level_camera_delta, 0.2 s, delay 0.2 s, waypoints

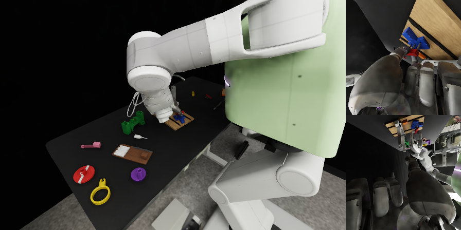R 197 280 976, -68 69 -25, 70 52 -49, 58, tips -53 -63 200, -51 -133 201, -24 -79 96, -4 -83 91, 16 -88 80. L 38 507 744, 48 85 21, -40 -1 92, 12, tips -40 84 193, -41 103 193, -25 76 99, -5 79 94, 14 82 85. Camera 564, 0 57 82, 100 0 0

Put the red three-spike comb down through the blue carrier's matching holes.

R500500499500500501503t500500500i500500500 L500505500500500500488t500499500i500500500r500500500
